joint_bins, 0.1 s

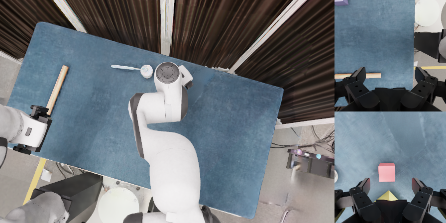R joints 4 30 11 -111 -10 139 12, 603 -96 81, 0 -2 -100, -58 -81 2, 72. L joints 0 -39 0 -153 0 112 45, 326 248 301, -4 1 -100, -100 1 4, 85. Camera 403 -150 1107, 13 4 -99, 30 -95 0

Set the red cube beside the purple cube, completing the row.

129 128 128 128 127 129 129 217 128 128 128 128 128 128 128 255
